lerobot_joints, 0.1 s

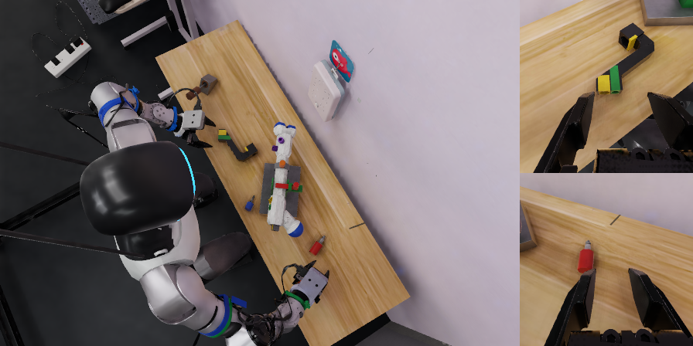R joints -34 -39 -83 119 -94 -43 19, 307 -184 49, 74 47 -49, 56 -82 6, 37. L joints 11 59 -53 29 -53 -42 -13, 133 265 44, 72 -30 -63, -40 -91 -3, 60. Camera 148 -161 1067, 8 26 -96, 95 -30 0
{"right_j1.pos": -33.9, "right_j2.pos": -38.6, "right_j3.pos": -83.2, "right_j4.pos": 119.2, "right_j5.pos": -93.9, "right_j6.pos": -42.7, "right_j7.pos": 19.3, "right_grip.pos": 46, "left_j1.pos": 10.9, "left_j2.pos": 59.2, "left_j3.pos": -53.1, "left_j4.pos": 28.8, "left_j5.pos": -52.7, "left_j6.pos": -41.9, "left_j7.pos": -13.1, "left_grip.pos": 75}

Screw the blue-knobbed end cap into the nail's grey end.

{"right_j1.pos": -33.8, "right_j2.pos": -38.6, "right_j3.pos": -82.9, "right_j4.pos": 118.9, "right_j5.pos": -93.4, "right_j6.pos": -42.8, "right_j7.pos": 19.2, "right_grip.pos": 46, "left_j1.pos": 10.7, "left_j2.pos": 59.2, "left_j3.pos": -52.6, "left_j4.pos": 29.3, "left_j5.pos": -53.1, "left_j6.pos": -42.4, "left_j7.pos": -13.7, "left_grip.pos": 75}
